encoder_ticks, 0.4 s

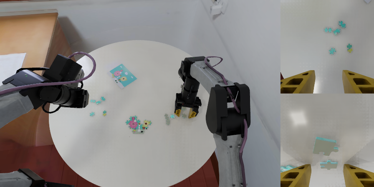R joints 15 143 120 -90 -7 17, 368 -196 13, -40 2 -91, -6 -100 1, 41. L joints -22 77 66 -54 -12 -22, 301 223 167, 46 3 -89, 5 -100 -1, 33. Camera -14 -44 704, 56 7 -82, 12 -99 0
2214,3673,3409,1027,1973,2238,41,1798,2927,2796,1437,1917,1795,33

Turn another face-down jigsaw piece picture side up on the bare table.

2214,3673,3409,1027,1973,2238,13,1798,2927,2796,1437,1917,1795,33
